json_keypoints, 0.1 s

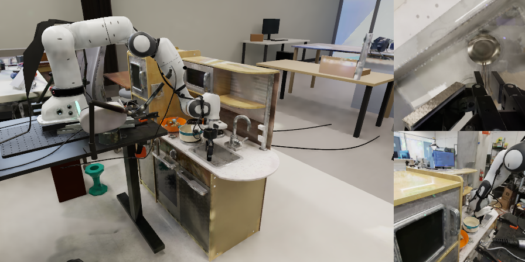R 569 -290 30, -16 -16 -97, 48 85 -22, 17. Camera -154 -1280 718, 50 77 -40, 84 -55 0
{"arm": {"points": [588.1, -271.6, 147.0, 559.7, -306.2, 34.1, 577.5, -274.7, 26.1]}}

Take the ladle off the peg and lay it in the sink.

{"arm": {"points": [591.9, -266.9, 183.4, 561.5, -305.2, 71.4, 583.6, -266.0, 61.5]}}
